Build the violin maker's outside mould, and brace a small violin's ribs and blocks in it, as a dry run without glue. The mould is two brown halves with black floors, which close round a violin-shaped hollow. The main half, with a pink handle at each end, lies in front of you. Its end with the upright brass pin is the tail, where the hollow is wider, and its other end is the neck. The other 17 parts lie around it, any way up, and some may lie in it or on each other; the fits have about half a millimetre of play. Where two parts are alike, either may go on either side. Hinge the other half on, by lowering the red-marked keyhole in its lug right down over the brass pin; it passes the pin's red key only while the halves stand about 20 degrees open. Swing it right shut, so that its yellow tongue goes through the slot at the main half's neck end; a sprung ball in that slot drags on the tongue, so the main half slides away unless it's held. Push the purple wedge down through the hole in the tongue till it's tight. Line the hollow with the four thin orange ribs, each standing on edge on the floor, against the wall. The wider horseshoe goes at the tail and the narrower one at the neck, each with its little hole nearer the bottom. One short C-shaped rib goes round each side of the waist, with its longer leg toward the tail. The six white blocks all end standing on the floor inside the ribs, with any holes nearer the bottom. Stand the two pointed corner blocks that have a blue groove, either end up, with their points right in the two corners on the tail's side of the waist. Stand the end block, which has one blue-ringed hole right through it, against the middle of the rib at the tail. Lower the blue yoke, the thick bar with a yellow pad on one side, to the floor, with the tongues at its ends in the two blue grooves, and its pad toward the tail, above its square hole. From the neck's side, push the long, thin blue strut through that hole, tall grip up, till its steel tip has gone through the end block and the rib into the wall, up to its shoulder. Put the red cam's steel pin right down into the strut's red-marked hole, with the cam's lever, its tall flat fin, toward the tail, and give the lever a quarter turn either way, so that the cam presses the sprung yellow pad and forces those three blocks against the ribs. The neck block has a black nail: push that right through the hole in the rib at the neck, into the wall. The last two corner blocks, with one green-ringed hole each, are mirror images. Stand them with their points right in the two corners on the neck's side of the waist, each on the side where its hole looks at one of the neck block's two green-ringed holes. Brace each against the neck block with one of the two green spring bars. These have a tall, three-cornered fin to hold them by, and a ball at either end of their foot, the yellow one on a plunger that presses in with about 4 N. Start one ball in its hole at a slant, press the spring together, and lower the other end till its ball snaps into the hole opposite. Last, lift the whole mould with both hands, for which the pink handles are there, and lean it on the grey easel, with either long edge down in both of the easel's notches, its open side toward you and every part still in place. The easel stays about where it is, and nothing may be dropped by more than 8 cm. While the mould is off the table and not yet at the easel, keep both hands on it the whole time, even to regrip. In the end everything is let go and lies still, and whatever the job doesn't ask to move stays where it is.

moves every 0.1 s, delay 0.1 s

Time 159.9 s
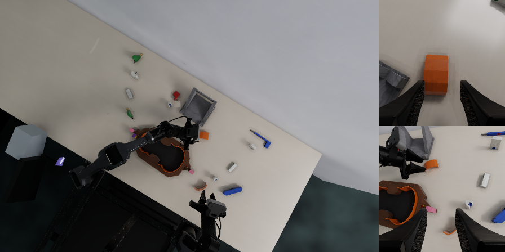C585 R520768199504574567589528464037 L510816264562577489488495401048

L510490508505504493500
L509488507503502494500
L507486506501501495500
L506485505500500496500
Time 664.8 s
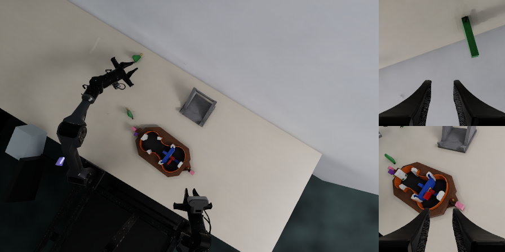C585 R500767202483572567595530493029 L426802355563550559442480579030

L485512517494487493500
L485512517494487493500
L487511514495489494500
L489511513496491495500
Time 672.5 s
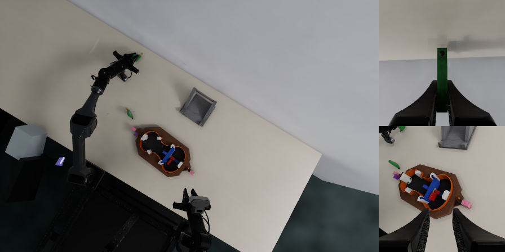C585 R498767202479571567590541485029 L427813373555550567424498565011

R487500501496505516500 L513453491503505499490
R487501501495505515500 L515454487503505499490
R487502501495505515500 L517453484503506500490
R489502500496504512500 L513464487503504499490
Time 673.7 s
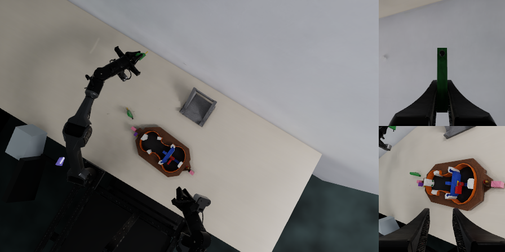C585 R490765204464565567562570465029 L440779361566544560436493576011

R489502500494503513500 L513475475501506501490
R488501501494503513500 L512476472501506501490
R487501501494504515500 L513474468502507501490
R489502501495502512500 L511479474502506501490
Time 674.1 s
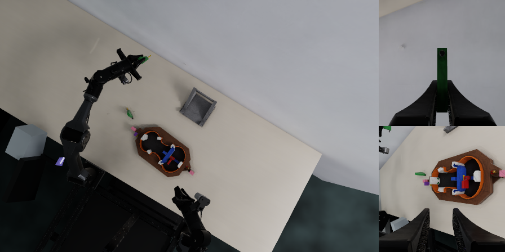C585 R488764204460563567550576459029 L445771353570544556441492580011

R489502500494502512500 L511479472502506501490
R488502501493502513500 L511479469502507502490
R487502501492504515500 L512477464503508502490
R489502501494502512500 L510481472503507502490
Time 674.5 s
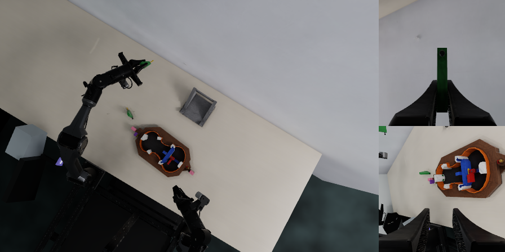C585 R485764205456560566538580453029 L449764344574543552446490584011

R488501500494502512500 L509482470503507502490
R488501501494502513500 L509483467502507502490
R487501501492503515500 L510481461502508502490
R489502500493502512500 L508484469502507501490
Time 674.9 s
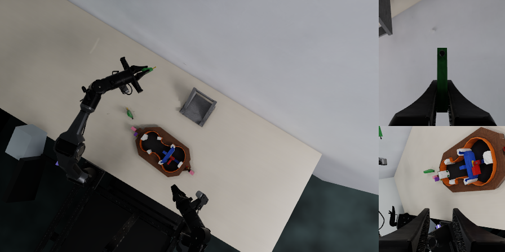C585 R483764205452557566526581448029 L452757334577543547453488588011

R488501500493502512500 L507485467503507502490
R488501501493502513500 L506487465503508502490
R487500501492503515500 L507486458503509502490
R489501501493502512500 L506488467503507502490
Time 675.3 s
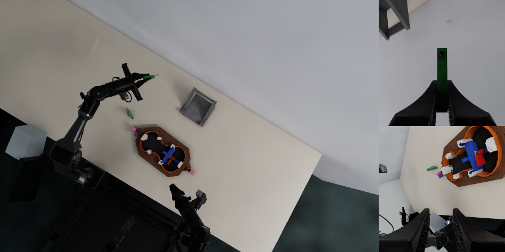C585 R480763206448555566513581443029 L455752324580543542460485591011

R488501501493502512500 L504489466503507501490
R488501501493502513500 L503490463502508502490
R487500501492503515500 L503490457503509502490
R490500501493502512500 L504491466502507501490
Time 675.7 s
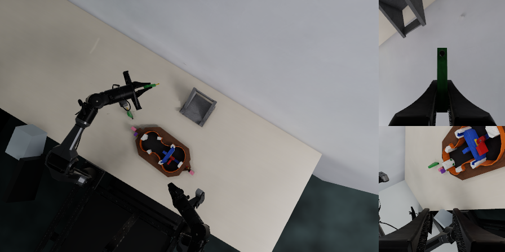C585 R478763207444552565500578437029 L457748313582543537468482593011

R490500502493502512500 L502493464503508502490
R489501502492502513500 L501494462502508502490
R488500502492502514500 L500495455503509502490
R490501501493501511500 L500496465502507502490
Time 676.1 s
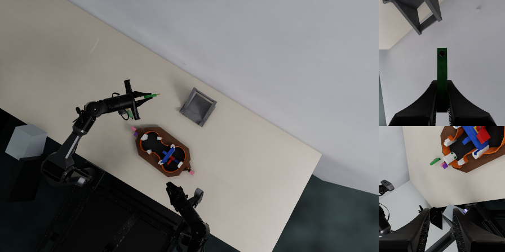C585 R475762208441549564487573433029 L458745301585543531476479595011

R490500502493502511500 L498499464503507503490
R489500503492502513500 L495501462503508503490
R488500503491503515500 L494503455503509504490
R491501503493502511500 L496502465502508503490
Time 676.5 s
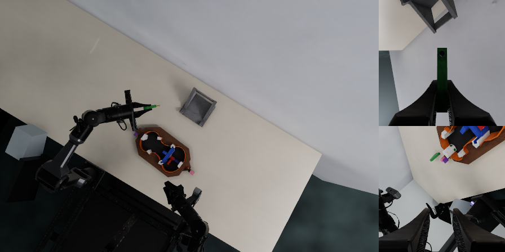C585 R473761208437545563477566429029 L458744289586545525485477596011

R490501503493502511500 L494506466502507503490
R490501504492502512500 L491510463502508504490
R488501505491503514500 L489513458503509505490
R491501504492502511500 L492509467502507504490
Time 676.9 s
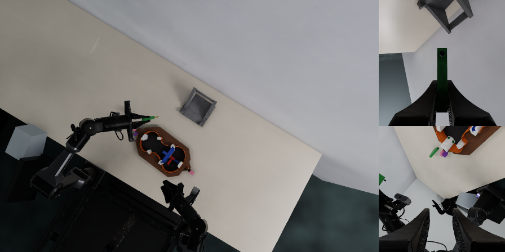C585 R470761209434542563467558426029 L456746277586547518494475597011

R489503505492502510500 L490513468502507505490
R487504506492502510500 L487518467502507506490
R485504507492502511500 L484523463502507507490
R488504506494502509500 L487518471502506505490
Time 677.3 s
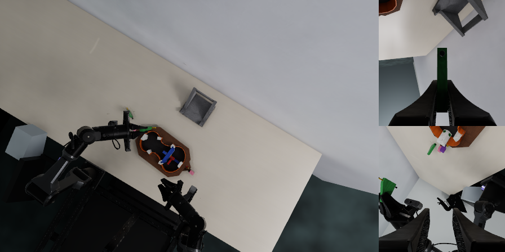C585 R467761211433540562458549424029 L453750267585551512502473596011

R492503503496501506500 L486520473501506506490
R495503501497500503500 L484524473501506507490
R496503500497499502500 L481529469501507508490
R497503500498499502500 L485523476501506507490
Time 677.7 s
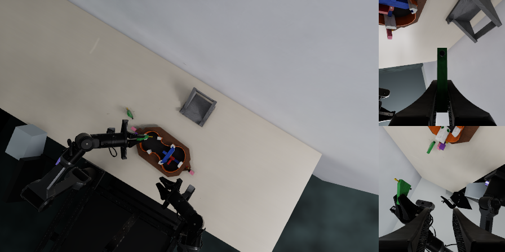C585 R466761212432538563454545423029 L448756258582557508510473596011

R497503500 L484524476501506507490
R497503500 L482526475501507507490
R496503499 L479532471501508508490
R496503499 L483525477501506506490
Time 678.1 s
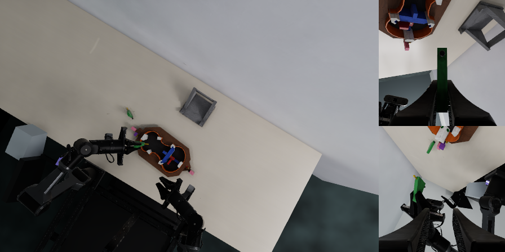C585 R466761212432538563453544423029 L443763250578562503518473595011

R496503499 L486518471501510503490
R497503500 L487513465501513500490
R497502500 L489511464501514499490
R497502499 L498498463501515494490
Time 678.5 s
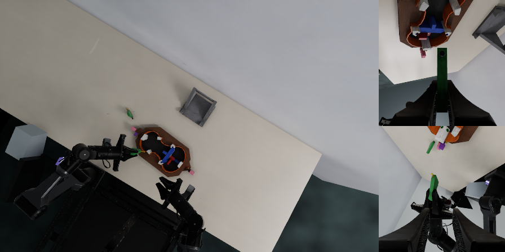C585 R466761212432538563453544423029 L438769241576565496528473592011

R496502499 L506485463501516489490
R496502499 L507484472500512490490
R496502499 L511481474500512488490
R496502499 L516478474501512486490
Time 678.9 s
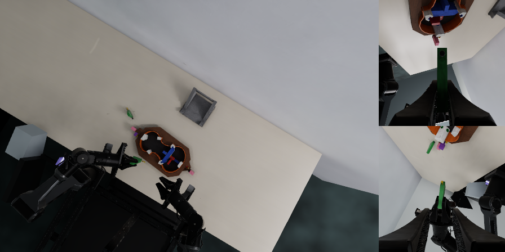C585 R466761212432538563453544423029 L440766232580559485539468586011

R497502499 L514481478501510487490
R497502500 L518484479501508488490
R497502500 L521489482501506490490
R497502499 L522492484501504491490
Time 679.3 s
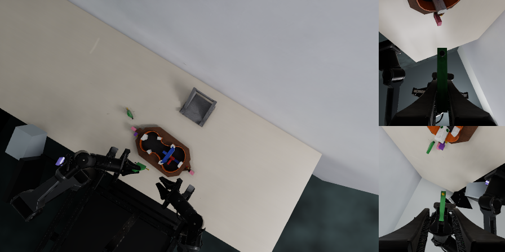C585 R466761212432538563453544423029 L445760224584548476545462581011

R498502499 L521495490500502493490
R498502500 L515498495500501495490
R497502499 L513502497
R497501499 L512504498
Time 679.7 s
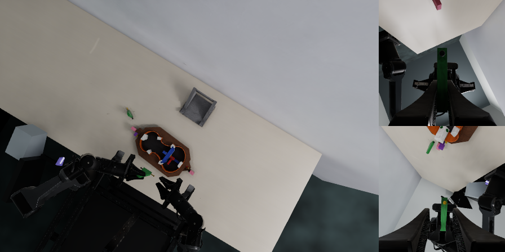C585 R466761212432538563453544423029 L450757219586542472546458578011

R497501499 L511505499
R497501499 L510505500
R497501499 L509506500
R498501499 L509506499
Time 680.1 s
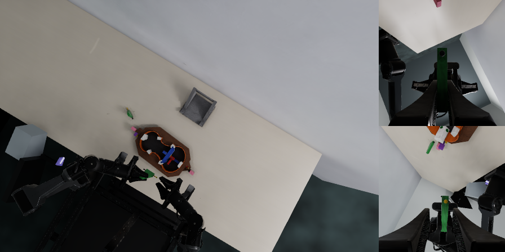C585 R466761212432538563453544423029 L453758217586542471546458578011

R498501499 L509506500
R498501499 L506505501
R497501499 L504504502
R497501499 L502503503
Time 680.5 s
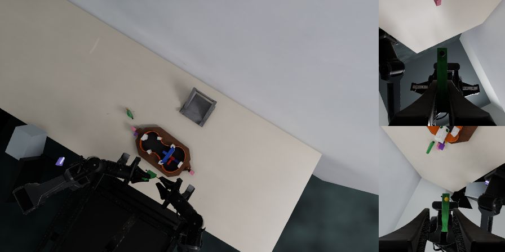C585 R466761212432538563453544423029 L455759216586541471546457578011

R498501500 L502503503
L502504503
L502504503
L502503503
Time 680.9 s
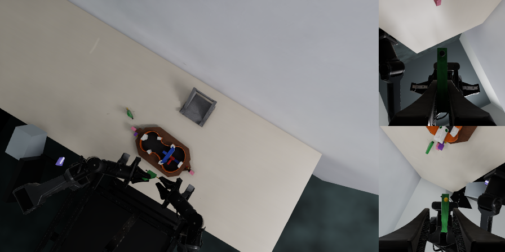C585 R465762213432538562453543423029 L455759216587541471546457578011

L501503503
L501503503
L501503503
L502503503
L501503503
L501503503
L501503503
L501503503
L501503503
L501503503
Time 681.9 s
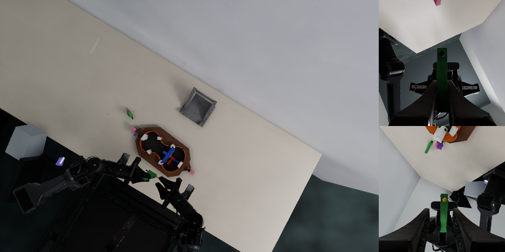C585 R465762212431538562454543422029 L456759216587541472546457578011

L501503502
L500503501
L500503501
L500503501
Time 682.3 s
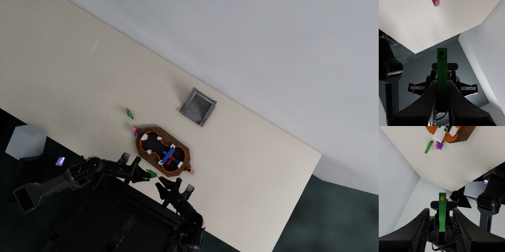C585 R465762212431538562454543422029 L456759217587541472545457578011

L500502500
L500502500
L500502500
L500502500
R493503504 L499502500
R487506508500499501500 L499502500
R490505509 L500502500
R492506511
R493505511
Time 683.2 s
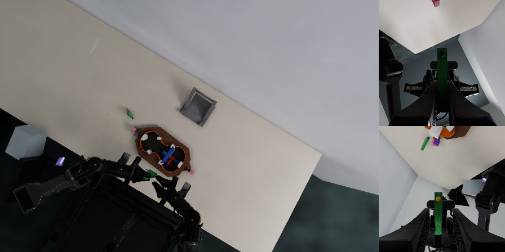C585 R461763214429537560455542421029 L456759217587541473545457578011

R494505511
R495504510
R496502509502502500500
R496502509
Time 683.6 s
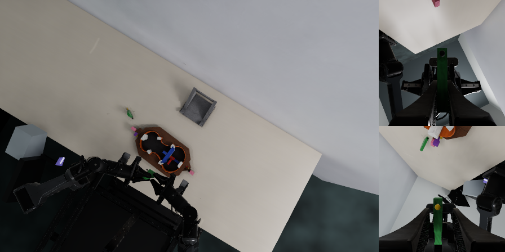C585 R458765216429537560455542421029 L456760217587541473545457578011

R497502507
R497503507
R497504507
R499503505
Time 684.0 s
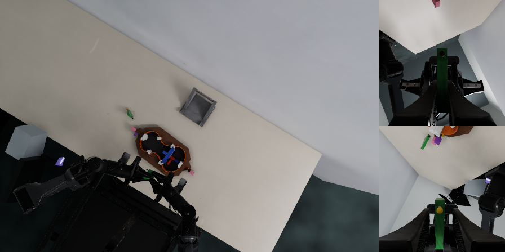C585 R456765218429536561455542422029 L456760217587541473545457578011

R501501504
R502500503
R502500503
R502500502
R502499502
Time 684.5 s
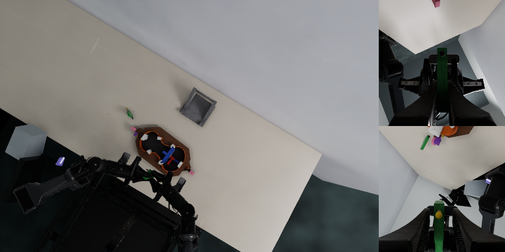C585 R456766219429536561455542422029 L456760217587541473545457578011

R502499502500501500471
R501499502500501500471
R501499501500501500485
R501500501500500500491
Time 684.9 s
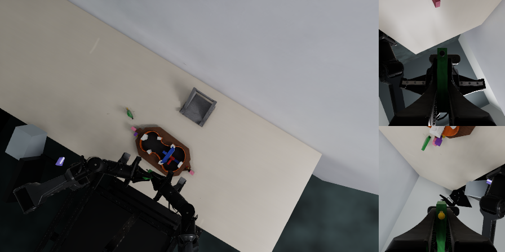C585 R456766219430536561454542422011 L456760217587541472545457578011

R501500501500500500491
R501499500500500500491
R500499500
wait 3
L500500500500500500515
L500499500500500500515
L500500500500500500512
hold
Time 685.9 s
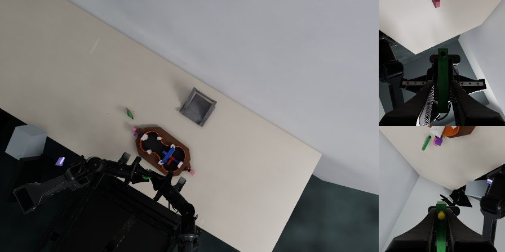C585 R456766219430536561454542422011 L456760217587541473545457578024

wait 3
L496498501
L493496502
L487494504
L482491504
L477489502
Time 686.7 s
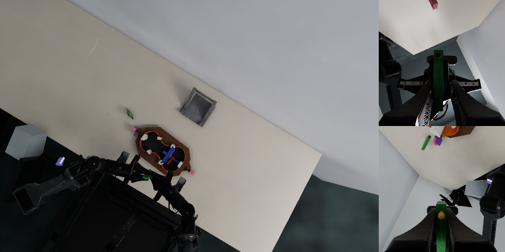C585 R456766219429536561454542422011 L455759219588541474543457579024

L474489501
R507502505498501497491 L480493500
R514504509497502495491 L488497498
R525507519495503491491 L497500502501502504500
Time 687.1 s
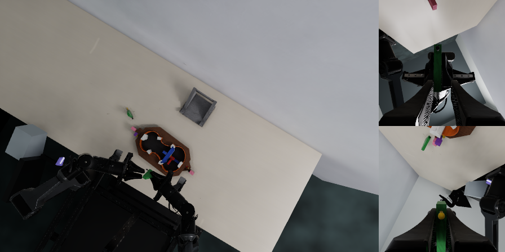C585 R457766220430538561455543422011 L449756221588541474543457580024

R531511525493504489491 L502501507502501507500
R528510523493504490491 L503500508502501507500
R529511522493505490491 L509503513503500509500
R532512523493505489491 L514505517503500510500
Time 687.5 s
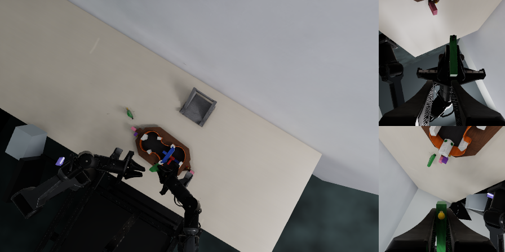C585 R465769227436549560457542420011 L450756224585546475545459579024

R536513527493506488491 L518506520504499512500
R527510519495505491491 L513505514503499509500
R528510518496506492491 L516506517504498509500
R532510520496507491491 L522507522506497509500
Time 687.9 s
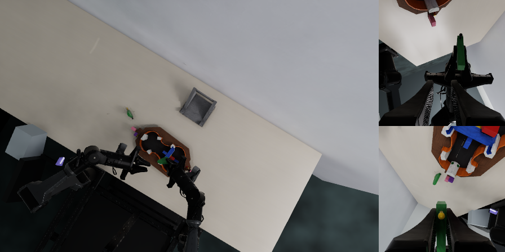C585 R474772234445560559458541419011 L455758229580556476549463579024

R539510525496508489491 L528508529507495511500
R530508519497507492491 L520506523506495508500
R529508517497507492491 L522506523507495507500
R531508518497507492491 L526506524508495506500
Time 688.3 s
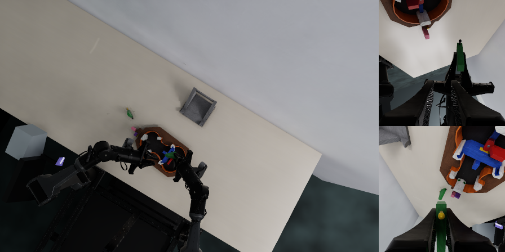C585 R482775239453567558458541419011 L461761235575564481550464579024

R537508522497508491491 L532506528509494506500
R533508520498508492491 L532507527508493505500
R526506515499506494491 L529506523508494504500
R519505512500505495491 L524504519507495503500
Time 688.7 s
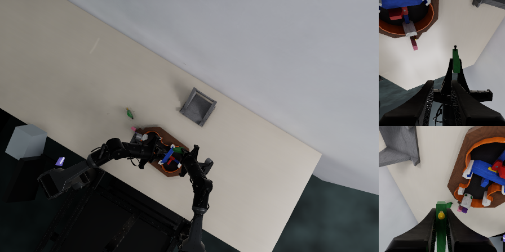C585 R491779245463573557456540420011 L472765243570571491549462579024

R517503511501504496491 L520502516506496502500
R514501509501504497491 L515500513505497501500
R511500507502503497491 L513499510505498500500
R509498505502503498491 L511499508505498500500
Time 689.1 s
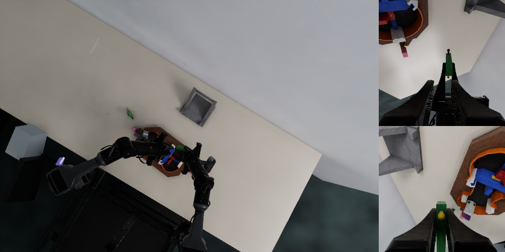C585 R494780247467575557456540420011 L478767247568574496547461579024

R507498505502503498491 L510498507504498499500
R506498504502502499491 L510498507504498499500
R506498504502502499491 L510498507504499499500
R506497504502502499491 L510498507504499499500
